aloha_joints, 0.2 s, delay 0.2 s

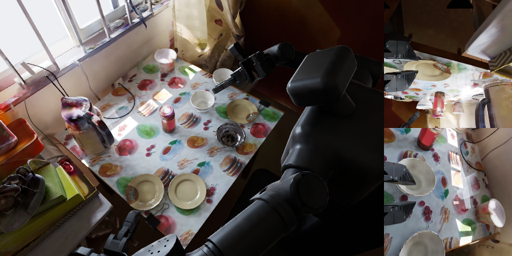R joints 0 -49 3 -130 -109 44 -58, 447 -211 111, 61 23 -76, 0 -96 -29, 33. L joints 69 109 19 -64 125 46 -62, 389 427 57, 31 -80 -51, 19 -47 86, 20. Camera 70 529 996, 32 -46 -82, -82 -57 0
[1.199, 1.902, 0.338, -1.112, 2.174, 0.797, -1.074, 0.19, -0.007, -0.854, 0.058, -2.275, -1.898, 0.772, -1.012, 0.31]

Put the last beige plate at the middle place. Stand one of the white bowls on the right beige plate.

[1.267, 1.955, 0.348, -1.048, 2.188, 0.781, -1.123, 0.20, -0.042, -0.876, 0.065, -2.243, -1.905, 0.804, -0.988, 0.32]
